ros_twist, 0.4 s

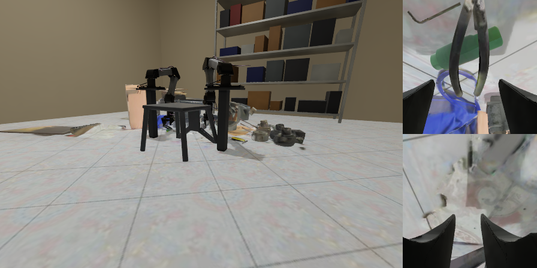R 231 -75 89, 25 17 -95, 50 -87 -3, 33. L 237 373 65, 1 3 -100, -100 7 -1, 83. Camera -979 -711 366, 84 49 -24, 50 -86 1

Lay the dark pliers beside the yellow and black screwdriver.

right_twist: {linear: {x: -0.023, y: -0.304, z: -0.042}, angular: {x: -0.47, y: 0.05, z: 1.03}}
right_gripper: {position: 0.023}
left_twist: {linear: {x: 0.011, y: 0.001, z: -0.006}, angular: {x: -0.01, y: -0.02, z: 0.02}}
left_gripper: {position: 0.082}
